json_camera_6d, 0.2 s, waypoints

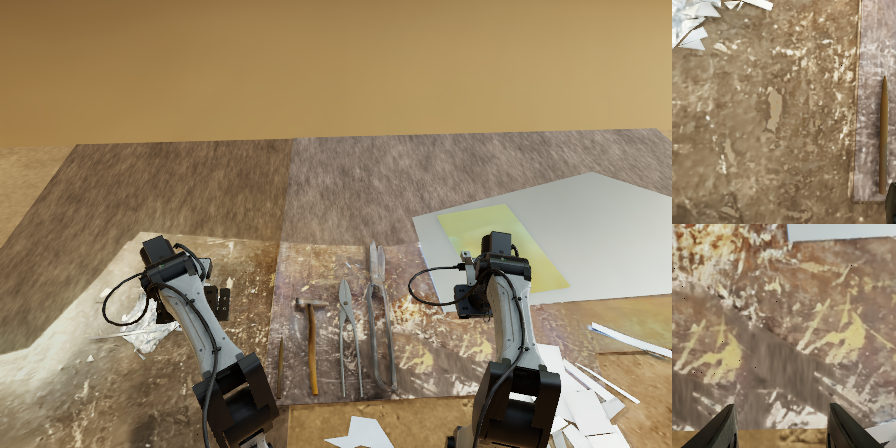R 301 195 988, -2 45 89, 100 -3 4, 42. L -289 190 939, -1 41 91, 100 -4 3, 97. Camera 1016, 0 -74 -67
{"right": {"position": [0.301, 0.195, 0.988], "rotation": [-0.049, -0.891, 0.451, 0.999, -0.034, 0.040], "gripper": 0.042}, "left": {"position": [-0.289, 0.190, 0.939], "rotation": [-0.048, -0.911, 0.410, 0.999, -0.038, 0.031], "gripper": 0.097}}

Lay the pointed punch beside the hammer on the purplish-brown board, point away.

{"right": {"position": [0.301, 0.195, 0.988], "rotation": [-0.049, -0.891, 0.452, 0.999, -0.034, 0.041], "gripper": 0.042}, "left": {"position": [-0.289, 0.186, 0.936], "rotation": [-0.044, -0.916, 0.399, 0.999, -0.033, 0.034], "gripper": 0.098}}
